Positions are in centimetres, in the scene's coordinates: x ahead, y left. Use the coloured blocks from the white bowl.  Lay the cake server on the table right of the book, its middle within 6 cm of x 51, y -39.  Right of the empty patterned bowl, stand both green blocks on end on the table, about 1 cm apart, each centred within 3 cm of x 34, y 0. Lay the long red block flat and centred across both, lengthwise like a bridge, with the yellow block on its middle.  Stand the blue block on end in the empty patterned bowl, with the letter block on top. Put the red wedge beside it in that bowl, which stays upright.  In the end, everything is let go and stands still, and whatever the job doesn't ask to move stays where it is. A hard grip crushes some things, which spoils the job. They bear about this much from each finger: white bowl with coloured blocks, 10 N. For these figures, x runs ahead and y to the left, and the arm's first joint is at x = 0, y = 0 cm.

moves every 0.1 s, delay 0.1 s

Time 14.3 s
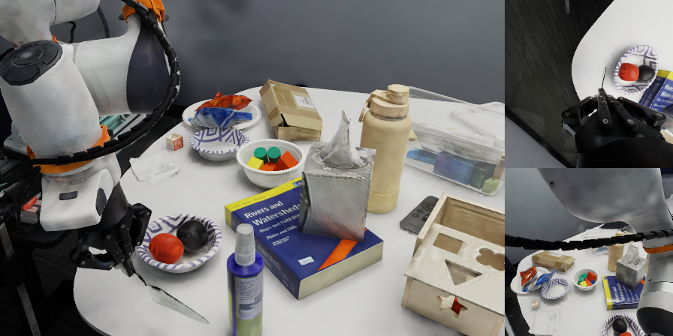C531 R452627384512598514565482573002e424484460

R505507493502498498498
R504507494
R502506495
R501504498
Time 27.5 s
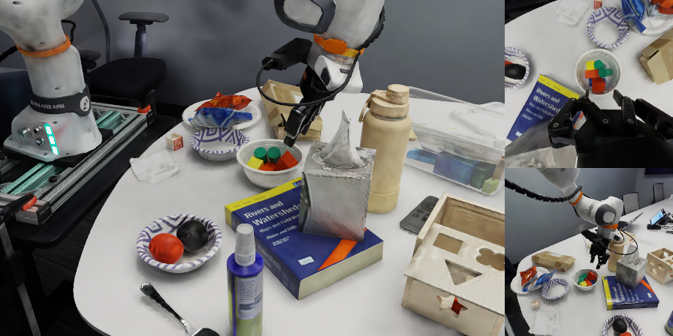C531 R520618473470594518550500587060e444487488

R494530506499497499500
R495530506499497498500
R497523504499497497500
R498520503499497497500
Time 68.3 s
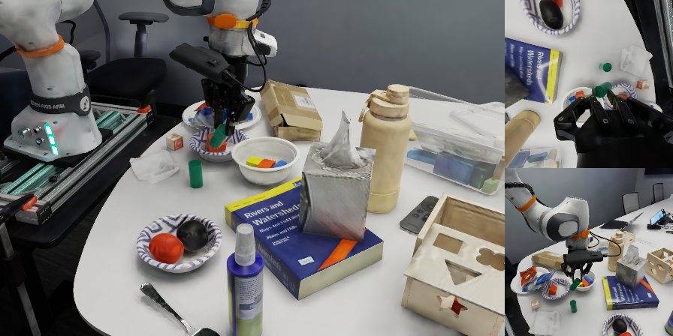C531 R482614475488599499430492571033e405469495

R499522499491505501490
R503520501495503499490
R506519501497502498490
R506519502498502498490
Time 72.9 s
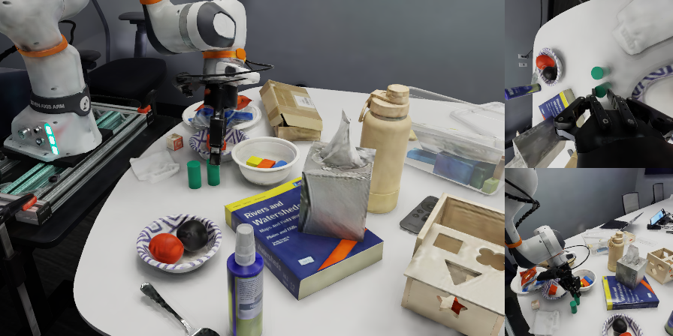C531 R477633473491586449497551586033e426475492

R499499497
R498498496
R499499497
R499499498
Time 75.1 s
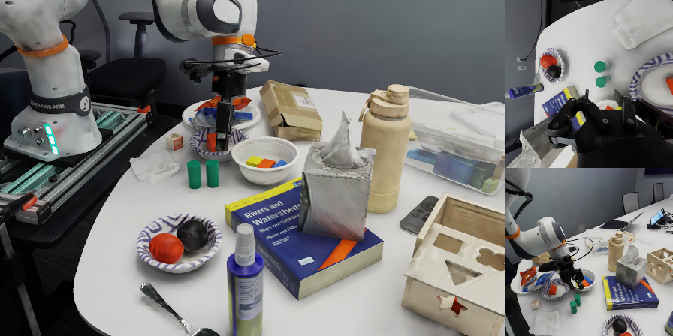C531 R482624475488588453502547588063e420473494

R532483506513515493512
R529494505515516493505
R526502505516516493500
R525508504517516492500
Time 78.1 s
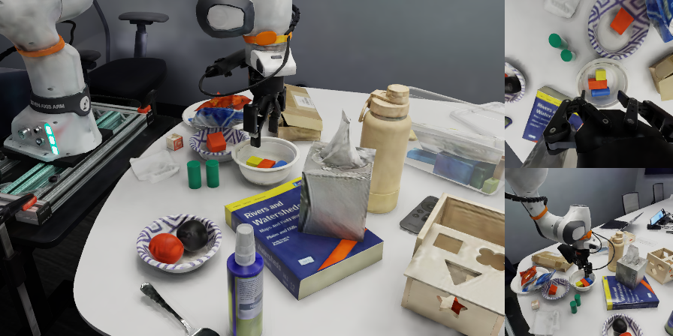C531 R504623481497600501549501587077e425475489

R501530500500496502500
R502529499500496502500
R502527497499496501500
R502520496499496501500
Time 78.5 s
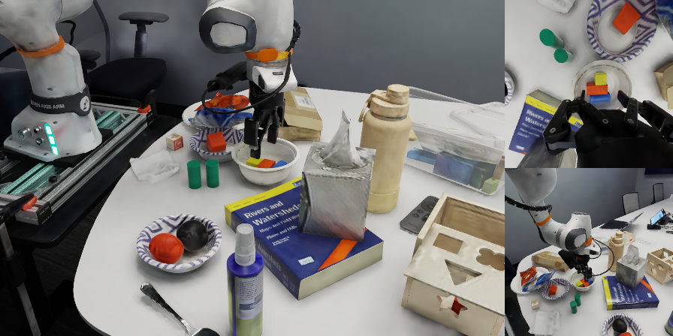C531 R504631482496600503547500588077e431478486

R501517496498497501500
R501515496498498501500
R501513496
R500512497
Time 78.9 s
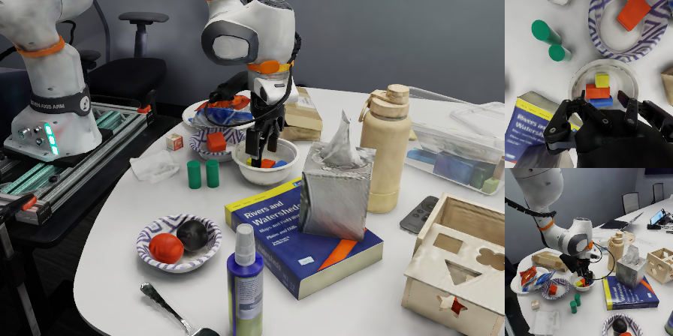C531 R504637482495600504546499589077e435481484

R500511498
R500511498
R500511498
R500510497
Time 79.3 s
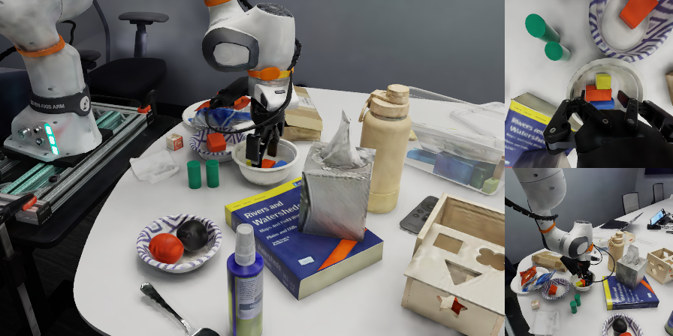C531 R504640482495600504545499589077e437483483

R499507497
R499504497
R500502497
R500501498
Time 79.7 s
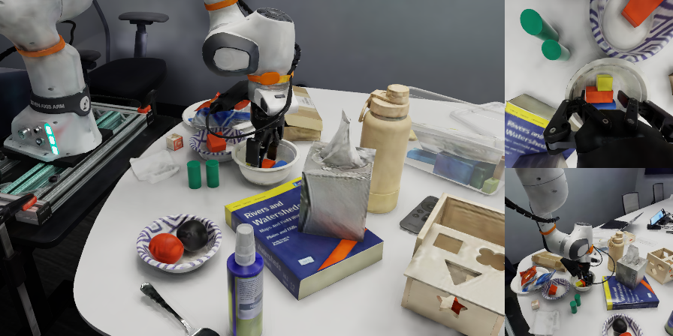C531 R504641482495600504545499589077e439484483

R500501498
hold
hold
hold
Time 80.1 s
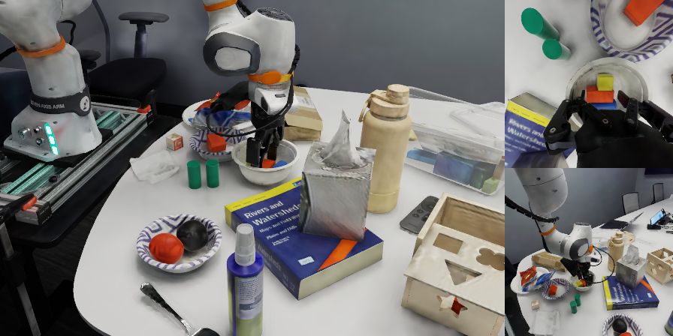C531 R504642481494600502544501590077e439484483

hold
hold
hold
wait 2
R499499499500499500460
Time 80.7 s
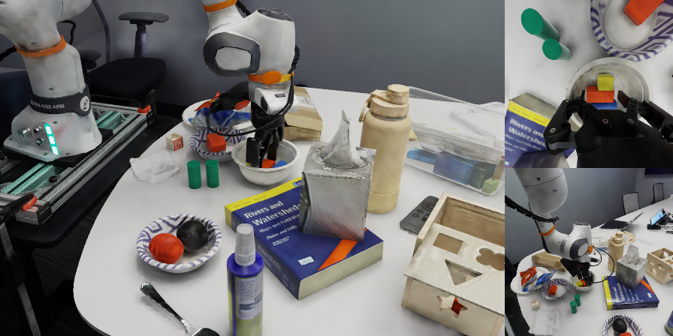C531 R504642481494600501545501589077e439484484

R499499498500499500460
R499499498500499500460
R499499498500500500460
R499499498500500500460
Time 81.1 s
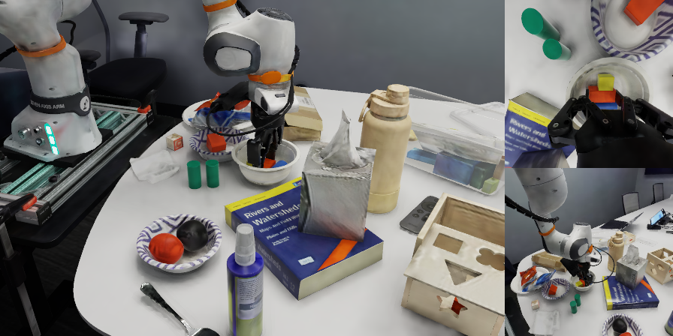C531 R504642481494600501545501589060e439484484

R499499498501500500460
R499484499501500500460
R499469500
R496453500501501500490
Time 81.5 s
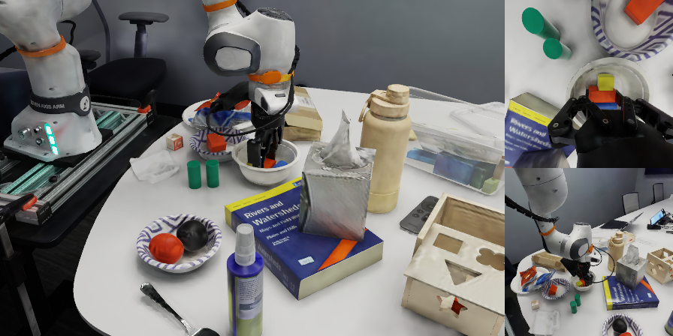C531 R505641481495600501545501589060e438484484

R490440502501502501490
R477433501501506501490
R465431501501509501490
R456443499501515502490
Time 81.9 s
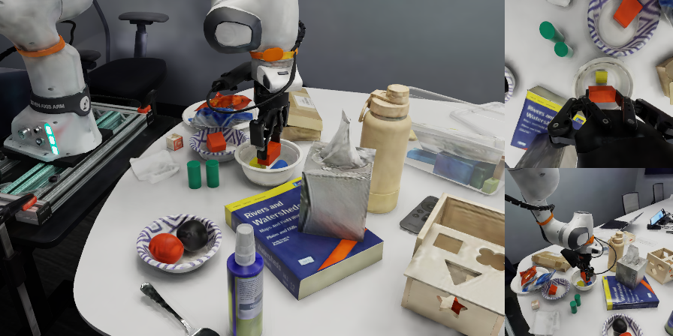C531 R506628480496600502549500587060e429478487

R452457498501519502490
R452472498501523502490
R454483498501526501490
R456490498501527501490
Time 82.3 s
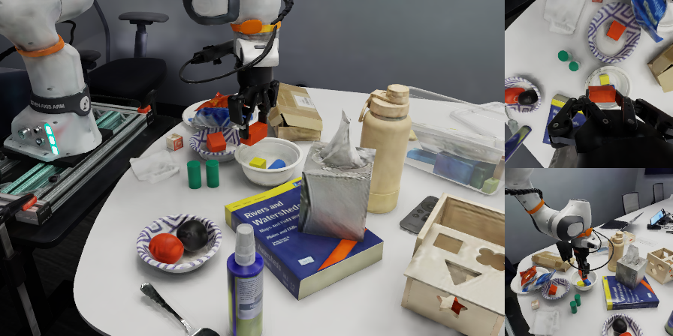C531 R497616478497600503565500576060e415471492

R458493497501528501490
R461495496501528500490
R463497495501529500490
R464498494500529499490
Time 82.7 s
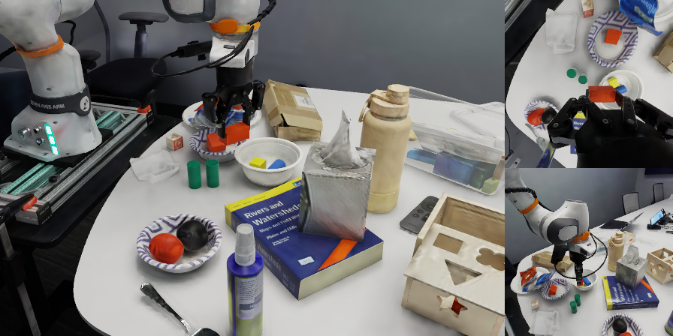C531 R487616476496600504583501556060e408469494

R465498494500529499490
R467499495500527498490
R471499496500525498490
R475498497500521498490
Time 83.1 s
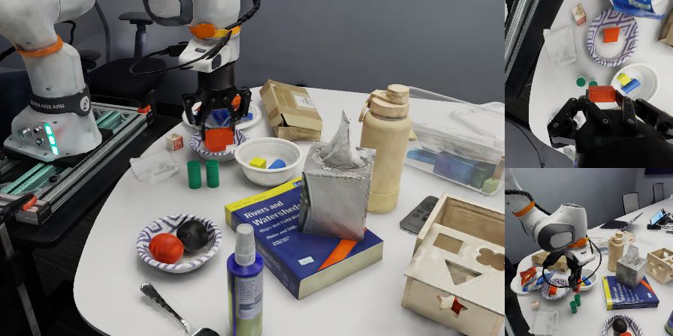C531 R479617473497600505595502531060e403468496

R480500498500516498490
R484502499500512498490
R487503499500509499490
R489505500500508499490
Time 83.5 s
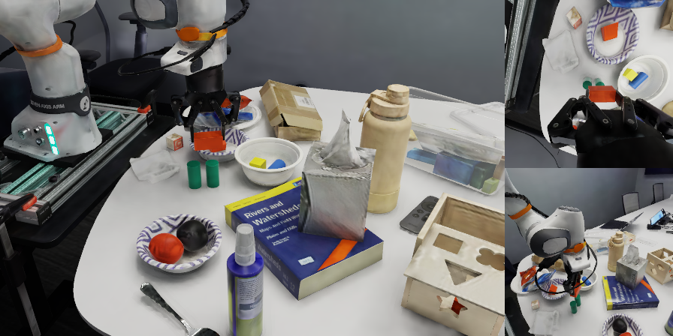C531 R474618472498600505599501517060e400468497

R490505500500507499490
R491506500501507499490
R492504500501505499490
R494503501501504499490
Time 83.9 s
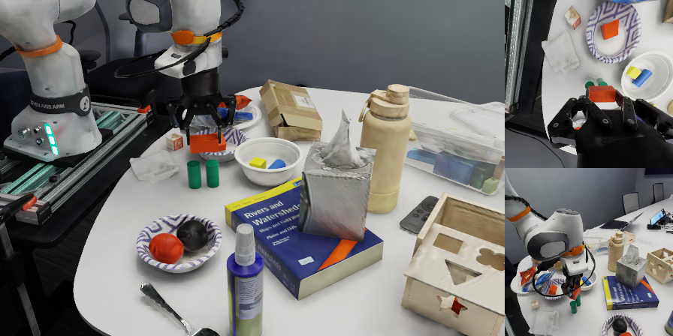C531 R472619472499600505599501512060e400468497

R495502501501503499490
R496502501
R496501501
R496501501
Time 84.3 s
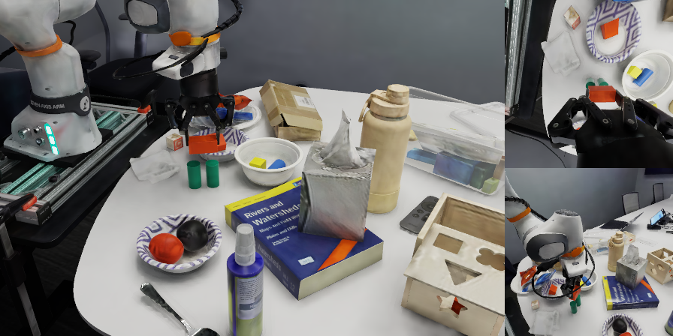C531 R472620472499600505600500510060e400468497

R497501501
R498500501
hold
hold
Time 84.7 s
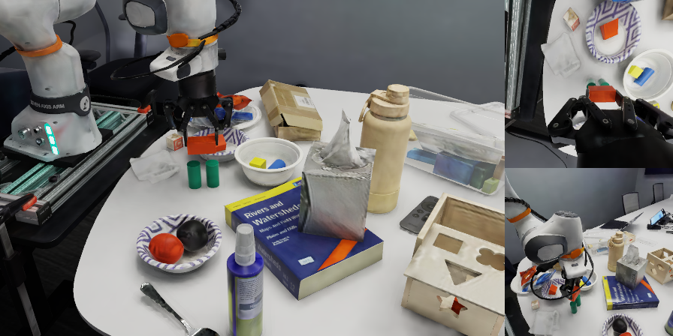C531 R471620472500600506600500508060e400468497

hold
hold
R500504500
R500509500499501500490
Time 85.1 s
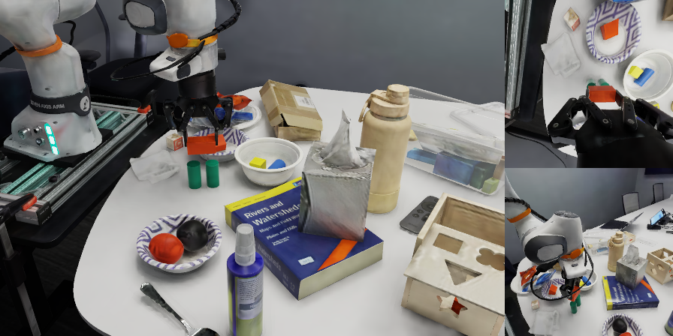C531 R471620472500600506600500508060e400468497

R500512501
R500514501
R501515501
R502515501
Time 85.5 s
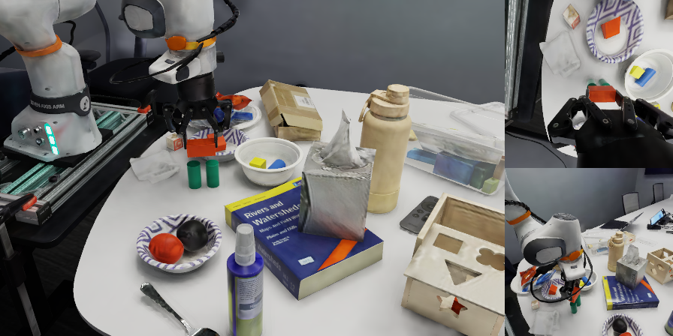C531 R471622472501600505600499509060e402468496

R502513501501502501490
R502513501
R502513501
R503510501
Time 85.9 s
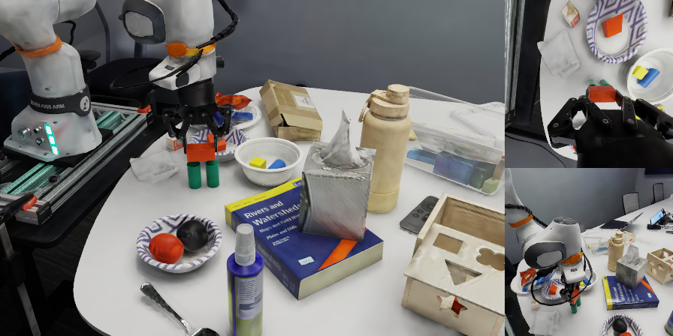C531 R470625472501600505600499508060e405468495

R503508501
R503506501
R504504500
R504504500
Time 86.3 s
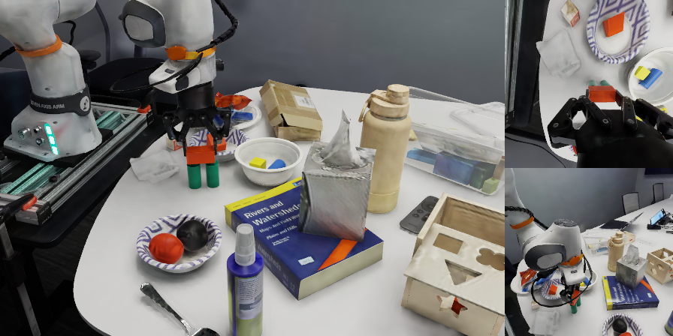C531 R470626472501600506600499508060e407469494

R504504500
R504503500
R504503500
R503502500
hold
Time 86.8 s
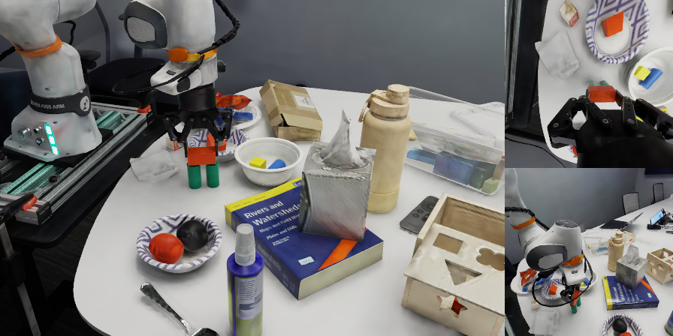C531 R471627472500600506600499507060e408469493

hold
hold
hold
hold
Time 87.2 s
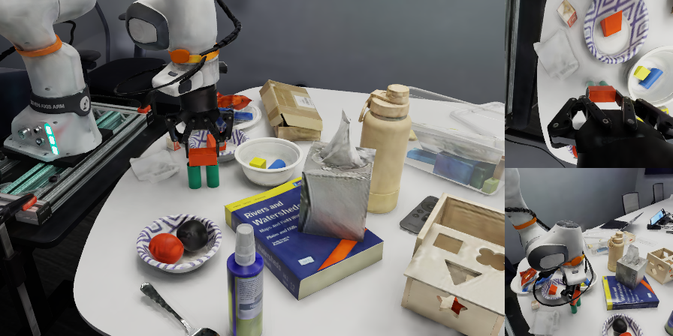C531 R471627472500600506600500506060e409469493

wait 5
R499499500499500500517
R499498500499500500517
R499498500499500500517
R499499500500500500511
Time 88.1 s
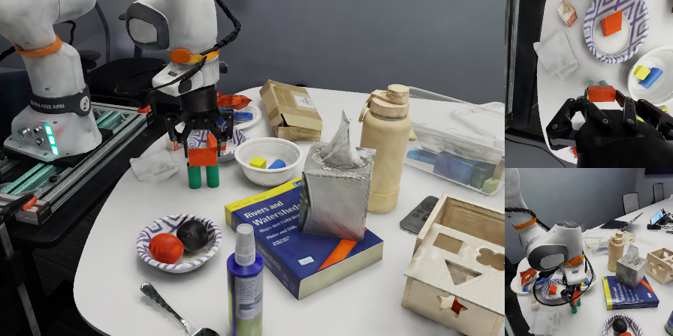C531 R471627472500600506600500506070e409469493

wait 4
R499499501
R498499501
R498500501
R498500501
hold
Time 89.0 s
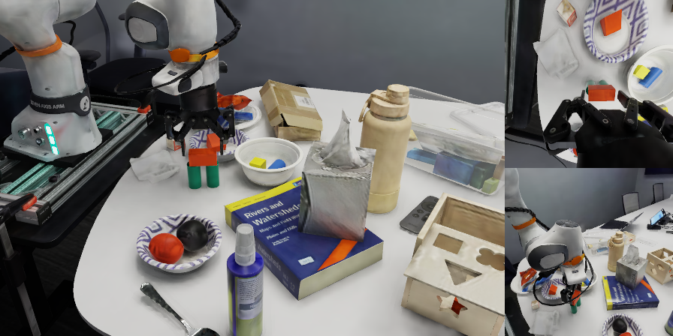C531 R471627472500600506600500506077e408469493

hold
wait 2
R501485501
R503469502
R516465506501495501491
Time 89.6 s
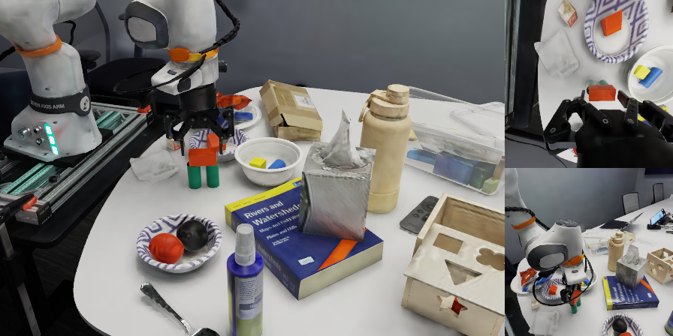C531 R471626472500600506600500506077e407469494

R530466509501491501491
R535474510501489501493
R541485511502485502490
R544494511502481503490
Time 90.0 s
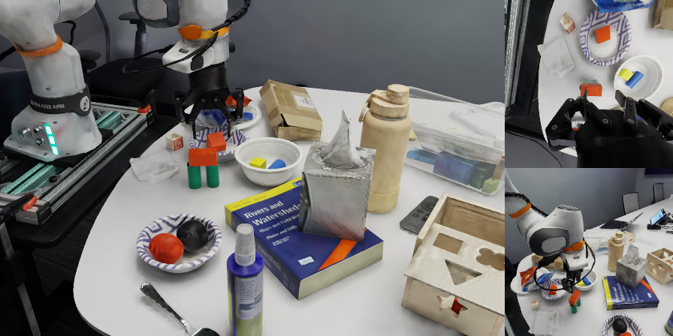C531 R478616475500600506599499513067e401468497

R538500508502484503491
R537506507502481504500
R534511506503477504500
R533514506503474505500
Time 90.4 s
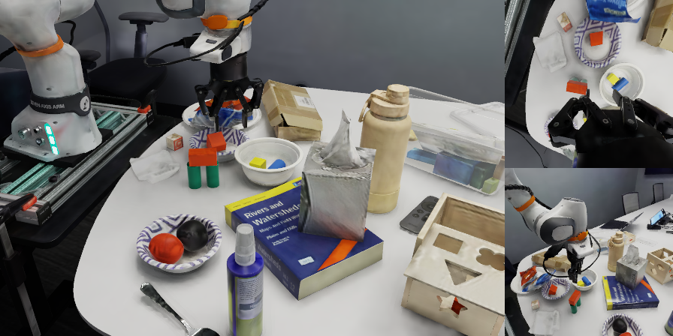C531 R487613478499600507595499531057e405468496

R531515506504473505500
R529517505504472505500
R527517504504472505500
R525518504503471504500
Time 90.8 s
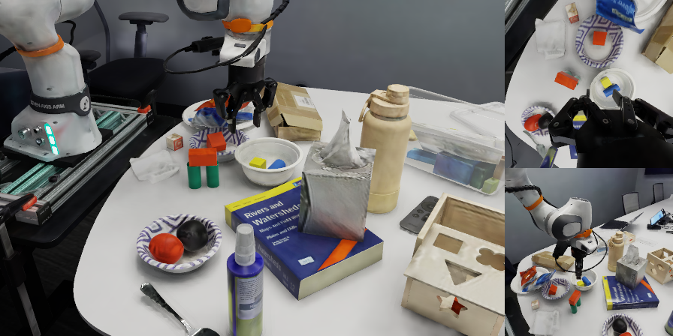C531 R494615480494599509584500555057e413470493

R523518504503471504500
R518516502503479504500
R516515502503481504500
R515514501502482504500
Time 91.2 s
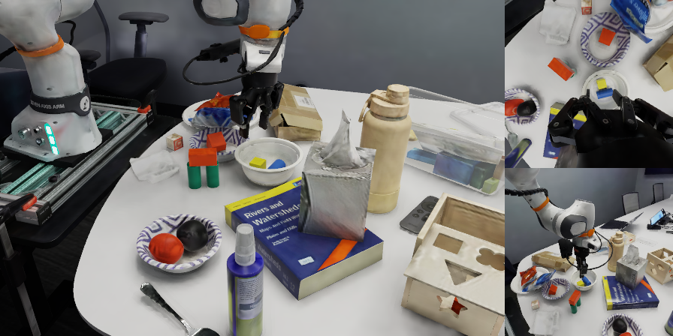C531 R499618481490599509567500574057e419473490

R515513501502482503500
R513512501502487503500
R512512501502488503500
R512512500502487503500
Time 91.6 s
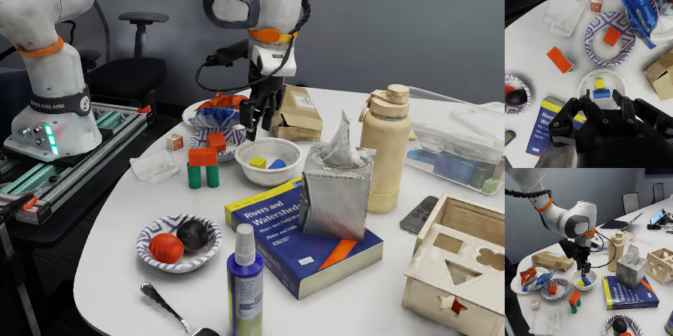C531 R501619482487599509556500583057e423474489

R513512501502485503500
R513512501501485503500
R511511500501490503500
R509510500501494502500
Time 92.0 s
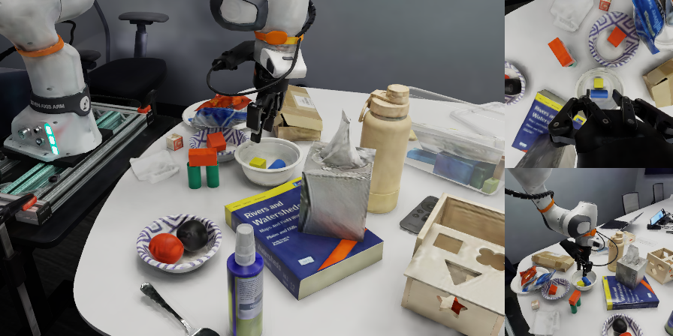C531 R503620482485599508545500589057e425475488

R507509499501496502500
R506508499500497502500
R505507499
R505507499
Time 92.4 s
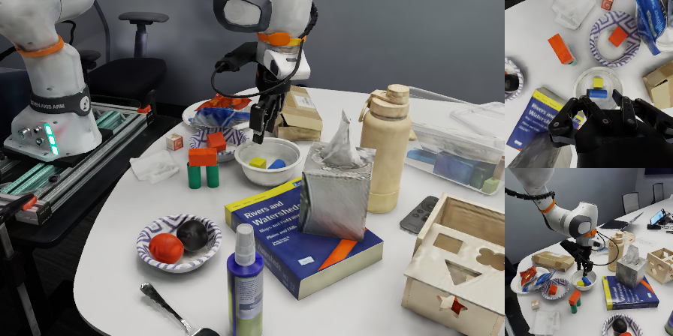C531 R504621483484598508542499591057e427476487

R505507499
R504506499
R502504499
R501501499
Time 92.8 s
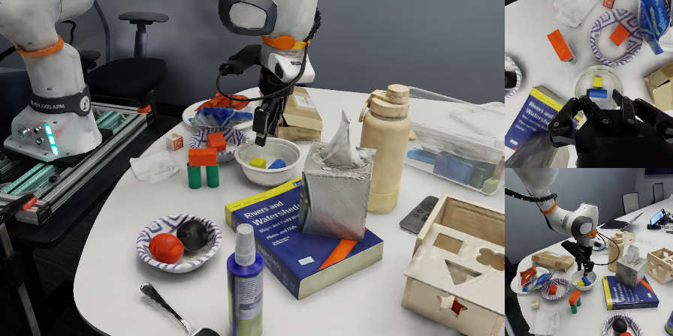C531 R505623483483598508540500592057e429477486

hold
R499498499
R499498499
R498498500
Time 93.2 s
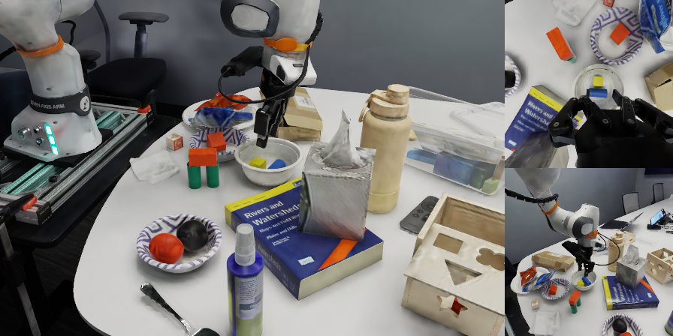C531 R505623482483598508540500592057e430478486

R498498500
R498498500
R498498500
R498498500
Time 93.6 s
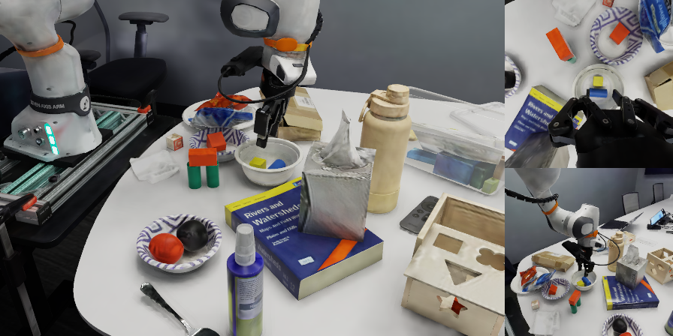C531 R505623482483598508541500591057e430478485

R498498500
R495511501500502500500
R493523503
R493524503500503500500
R496530503501503499500
R498532503501503498500
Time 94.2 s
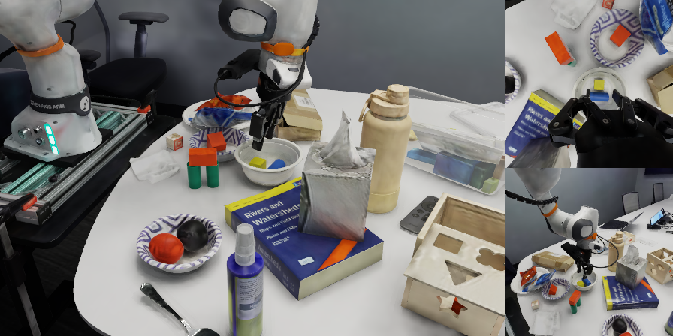C531 R503626483481598508543501590057e431479485

R499532502500503498500
R500526501500502498500
R501524501
R502521501
